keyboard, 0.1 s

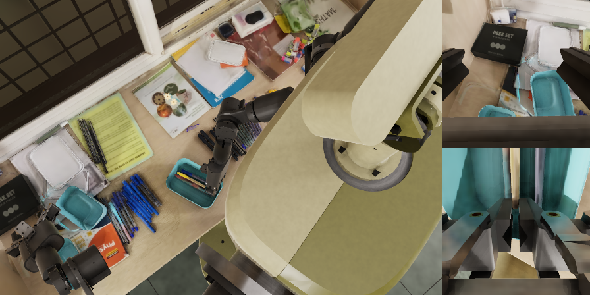R -24 1247 251, -11 96 -26, 46 28 85, 5. L -513 1034 123, -57 69 44, 62 2 78, 78. Base. Camera 1287, 0 95 30, 100 0 0

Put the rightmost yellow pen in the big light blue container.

R> a1 r1 z12
